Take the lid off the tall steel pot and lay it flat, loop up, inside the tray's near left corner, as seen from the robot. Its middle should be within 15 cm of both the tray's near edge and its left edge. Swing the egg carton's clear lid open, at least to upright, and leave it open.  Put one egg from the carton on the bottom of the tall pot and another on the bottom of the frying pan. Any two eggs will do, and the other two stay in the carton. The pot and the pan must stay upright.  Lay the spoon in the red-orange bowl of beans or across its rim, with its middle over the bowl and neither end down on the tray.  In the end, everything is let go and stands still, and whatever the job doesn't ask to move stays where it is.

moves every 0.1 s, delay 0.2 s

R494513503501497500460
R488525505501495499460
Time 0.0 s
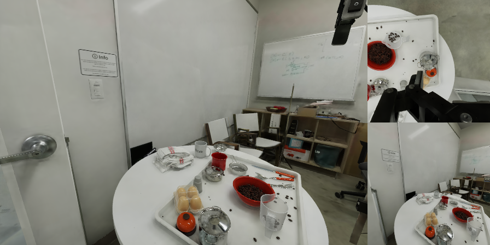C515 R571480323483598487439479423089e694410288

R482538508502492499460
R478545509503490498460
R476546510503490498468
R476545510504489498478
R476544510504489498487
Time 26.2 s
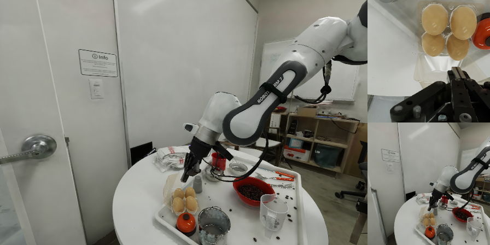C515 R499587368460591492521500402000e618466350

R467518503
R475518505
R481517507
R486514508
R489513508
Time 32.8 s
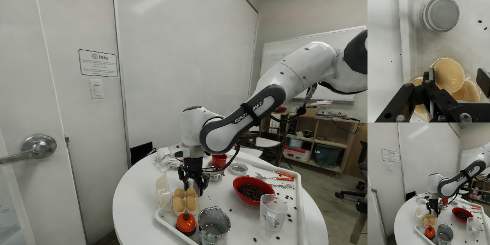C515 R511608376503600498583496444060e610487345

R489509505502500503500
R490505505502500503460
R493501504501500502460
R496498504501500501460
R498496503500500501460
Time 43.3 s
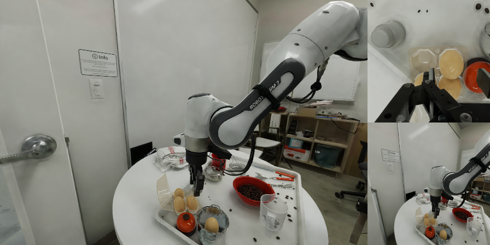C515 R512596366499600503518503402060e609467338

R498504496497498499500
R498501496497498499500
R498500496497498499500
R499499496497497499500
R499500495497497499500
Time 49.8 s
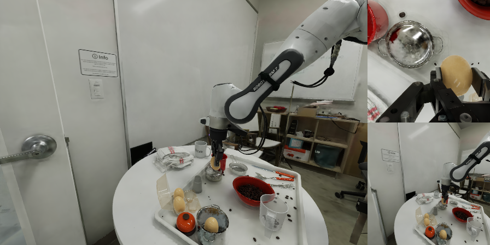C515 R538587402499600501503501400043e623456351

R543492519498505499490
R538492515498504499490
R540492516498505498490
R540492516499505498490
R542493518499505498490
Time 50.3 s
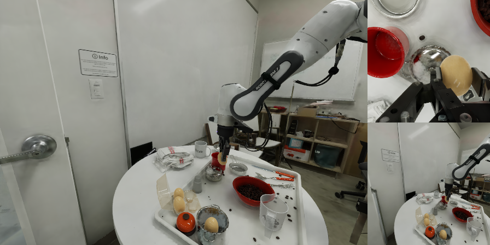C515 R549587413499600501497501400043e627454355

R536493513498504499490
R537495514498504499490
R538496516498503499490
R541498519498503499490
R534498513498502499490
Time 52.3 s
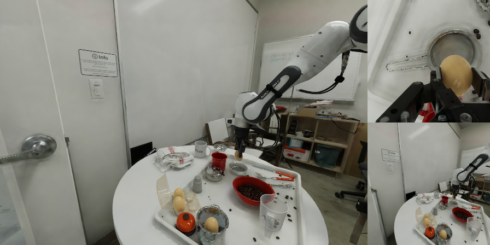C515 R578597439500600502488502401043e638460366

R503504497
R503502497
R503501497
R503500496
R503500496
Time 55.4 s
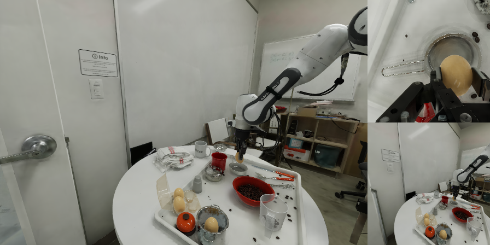C515 R579599437500600499489499401043e638462367

R494531501
R492530505
R491524508503500501490
R490519511503500501490
R490514512503500501490
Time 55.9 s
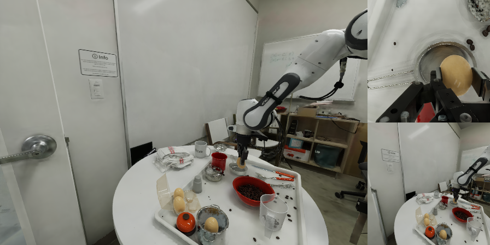C515 R581606434501600497489497401043e637464367

R490512512504500501490
R491511511504500501490
R491511510503500501490
R491511510503500501490
R491511510503500501490
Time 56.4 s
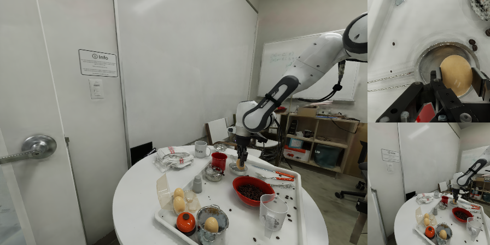C515 R580607434501600497488497401043e637467368

R493510509503500501514
R495508506503500500513
R499505504502500500513
R500501503501501499506
R501498501
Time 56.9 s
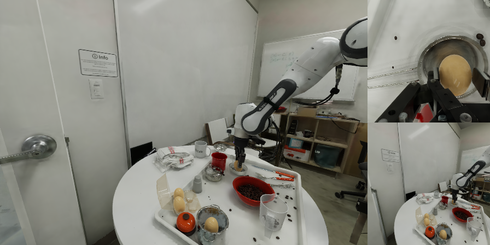C515 R578610436500600499489499401053e636469368

R502497501
R502497499
R503498498
R502498497
R502498497
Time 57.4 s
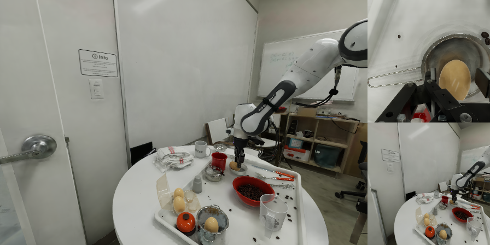C515 R578611437500600501488501401056e636470368

R502498497
R502490497
R502481497
R503465497
R503451496
R514446489
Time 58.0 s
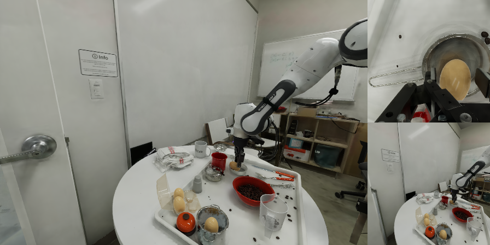C515 R578609438500600501488501401056e636469368

R525447483
R539461476498500500480
R550476472498500500480
R553486471498499501484
R552495472499498502493
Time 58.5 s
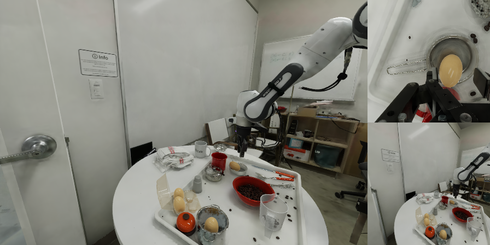C515 R582594437501600501487501401048e639456365

R551498472500497503500
R548499473501497503500
R548499474501497502500
R547499475501497502500
R547498476501497502500
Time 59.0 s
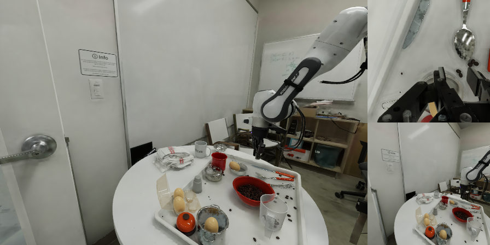C515 R600594430502600499485499401036e647447363

R534496481501496503500
R532498482501496503500
R530500484501496503500
R528502484501497503500
R523502487502497502500
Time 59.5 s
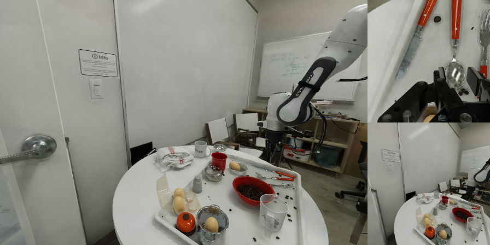C515 R615596423502600499486499401036e652442363

R518504490502497502500
R512505493502497502500
R508506495501496503500
R507507497501496503500
R506508498502497503500
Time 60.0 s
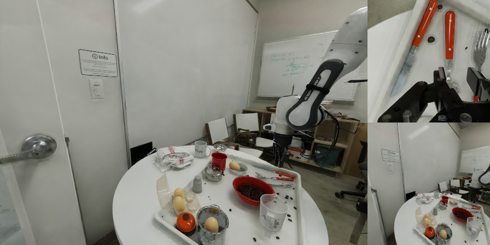C515 R623599419502600499485499401036e654441363

R504508499502497503500
R503509499502497502500
R502510499501497502500
R502511500501497502500
R501509501502497503500
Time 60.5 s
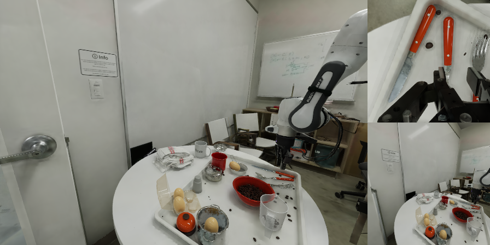C515 R625601418502600499486499401036e655442364

R500507502502497503500
R500505503502497503500
R500503502501497502500
R499502503501497502500
R499502503501497502500
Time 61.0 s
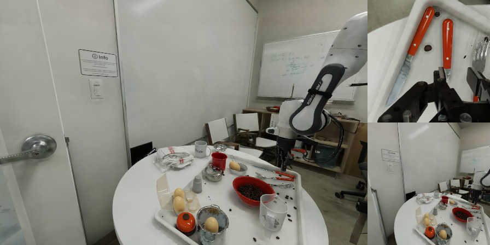C515 R626603418502600499486499401036e654443365

R499502502501497502500
R499502501
R499502500
R498501499
R497500499
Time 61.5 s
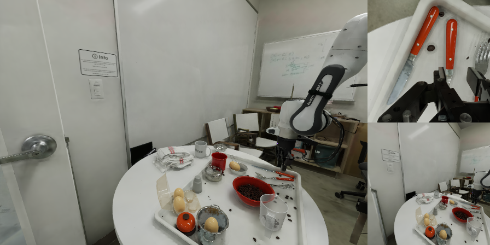C515 R626604419501600500489500401036e655444365

R498499499
hold
hold
hold
hold
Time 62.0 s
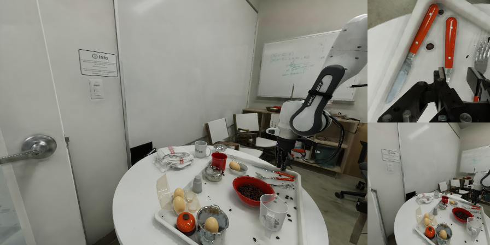C515 R626604418500600500489500401036e655445366

R501510501
R502522502
R502530502
R501536503
R501533505
R501528506
R501520507
R501513507
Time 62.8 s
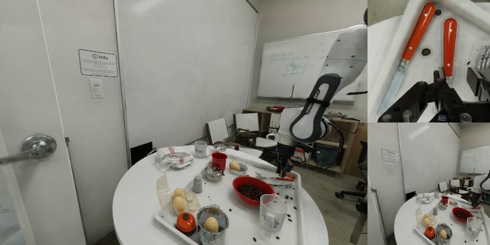C515 R626613417499600499488499401036e654450369

R501508507
R502506507
R502504506
R502504505
R502504505
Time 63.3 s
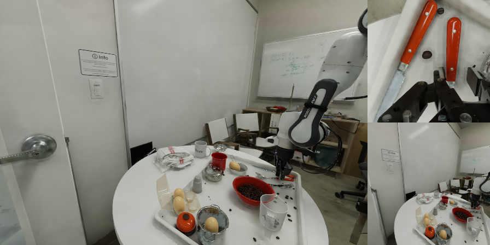C515 R626616417499600499488499401036e654454371

R502504505
R502504504501500499464
R501503502501500499464
R499502501501500499468
R499501500501500499477
R499500500500501500487
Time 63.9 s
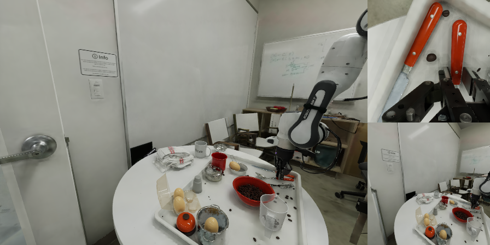C515 R626617419500600500489500401018e653455371

R499500499500501500487
R500500499500501500487
hold
hold
hold
hold
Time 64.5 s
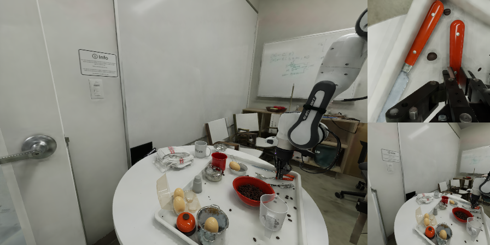C515 R626617419500600500489500401013e652455371

R500487499
R500475499
R499457497
R499441495
R492431483
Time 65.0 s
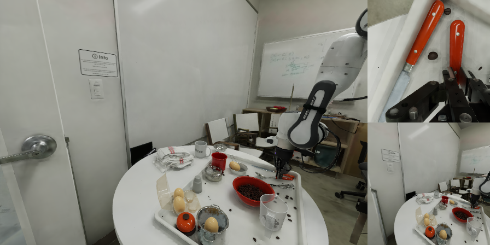C515 R626615420500600501489501401013e653452369

R485427471497500499490
R478438460496500497490
R474450454496500495490
R475463454496500494490
R474475455497500493490
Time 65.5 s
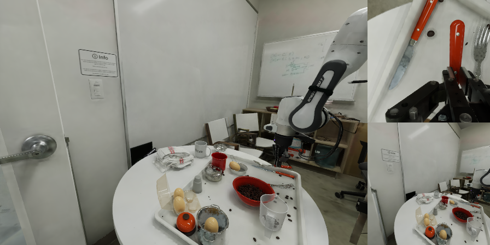C515 R620598417500600502489502401013e653441362

R476482457497500491490
R477486459497500489490
R486488470498500491490
R485488472498500491490
R484487473498500490490
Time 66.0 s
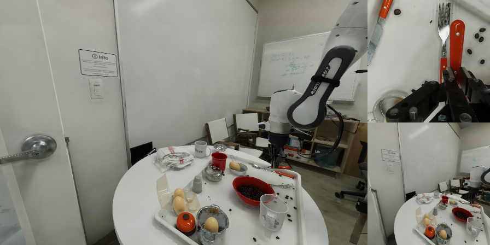C515 R606592402507600500489501401013e645434352

R480487471498500489490
R476489470498500488490
R476491471498500489490
R480494476499500490490
R486496483499500492490
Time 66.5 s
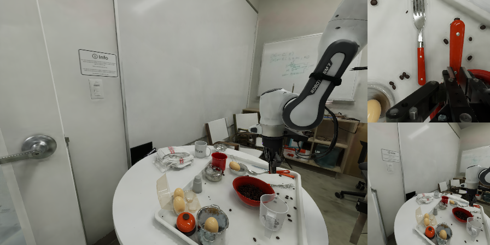C515 R596591390518598498488500401013e637434345

R492502489499500493490
R496506493499500494490
R499509496498500495490
R499508496498499495490
R499507496499499495490
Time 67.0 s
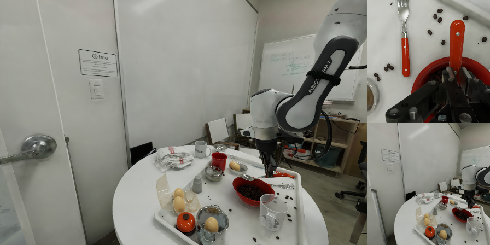C515 R590592384523597498488501401013e632435342

R499504497499499496490
R499503497499500496490
R500503497499500496490
R501503498499500496490
R501502498499499496490
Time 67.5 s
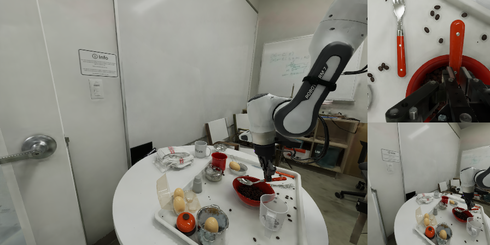C515 R589595383524597498488501401013e630438343

R502500499499499497490
R503498499499499497490
R503497500499500497490
R503496500499500497490
R503496500499500497490
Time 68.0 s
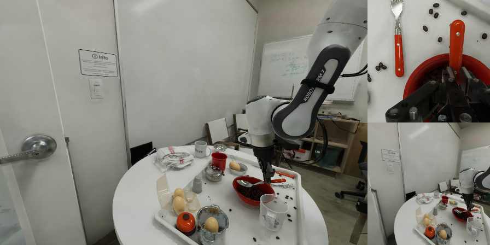C515 R589597382525597498488501401013e629439343

R502496499
R502497499
R501498499
hold
hold
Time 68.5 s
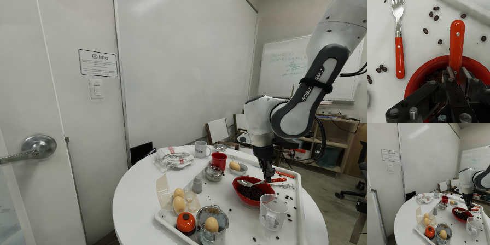C515 R589596383527596497488500401013e628440343

hold
R499511499
R498522499
R498526499
R497527500
R495523502
R494517503
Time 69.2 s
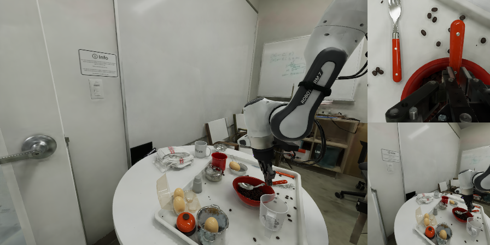C515 R590599381529596496488499401013e627441343

R494512504
R494509504501500503490
R495507503501500503490
R495506503501500503490
R496506502501500503490
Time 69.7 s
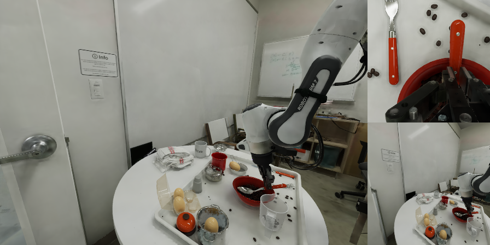C515 R590603382530595496488499401013e625445345

R496506502
R497506501501500502521
R499505501501500501521
R500502500500500501520
R500500500500500500512
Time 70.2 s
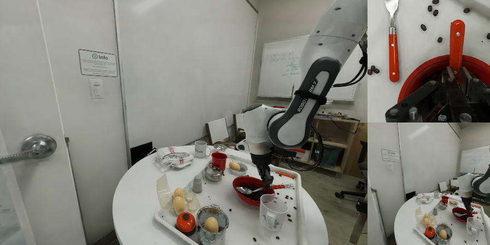C515 R589605382528596497488500401022e625446345

hold
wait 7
R500488499
R500477499
R502455499500500500540
R506435496499500499540
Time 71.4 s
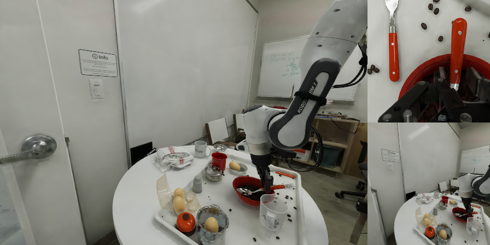C515 R588604382527596497488500401034e625445345

R512418492499500499540
R517409487498499499540
R517430485498499500533
R518447484497499501524
R517462483496499501516
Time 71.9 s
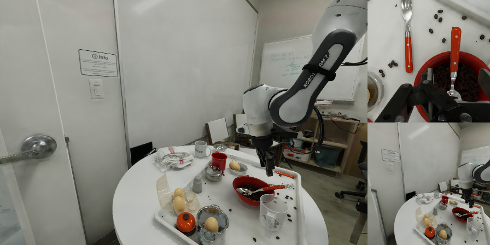C515 R588580385528596500488503401072e633432338

R515478485495499500507
R511488487495499500500
R507494489495499501500
R506497490495499501500
R505497490495499501500
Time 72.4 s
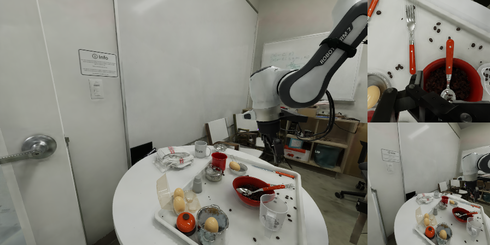C515 R591572383528596500488504401088e640425333

R504497491496499501500
R504496493497499501500
R503496495
R502497497
R501498498
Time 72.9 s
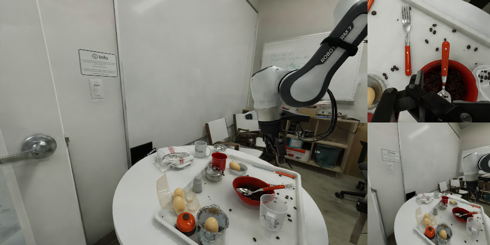C515 R592572381528596498489501401088e641424333

hold
hold
hold
R499502501
R499502501
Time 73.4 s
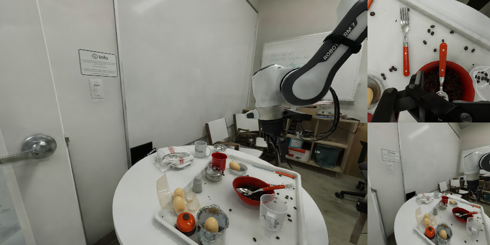C515 R593571380527596497489500401088e642423333

R499502501
R499502501
R499502501
R499501501
R499501501
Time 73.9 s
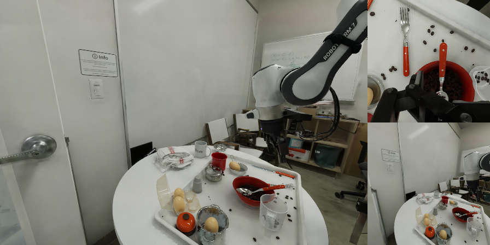C515 R593571380527596497489500401088e642423333

R499501501
R499501501
R499501501
R499501501
R499501501
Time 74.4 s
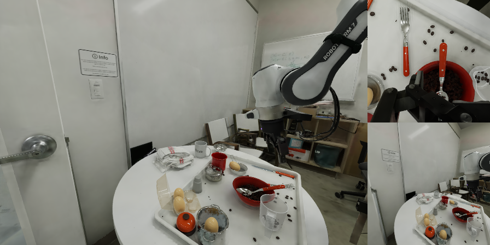C515 R593571380527596497489500401088e642423333

R499501501
R499501501
R499501501
R499501501
R499501501
R499501501
R499500501
done
